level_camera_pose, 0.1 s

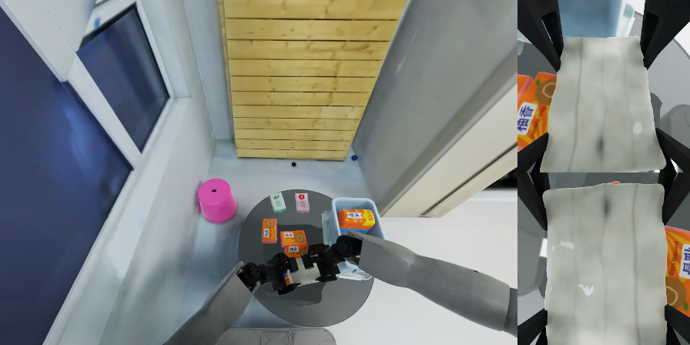R 202 850 207, -40 91 -9, -21 1 98, 81. L 124 849 189, 80 58 16, 20 0 -98, 82. Base. Camera 942, -1 78 62, 100 1 0
R550713302460591491479501598081 L531712297580558516520500402082 B500500500

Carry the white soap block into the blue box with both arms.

R547707300460591491480501598062 L528707296580558516520499402062
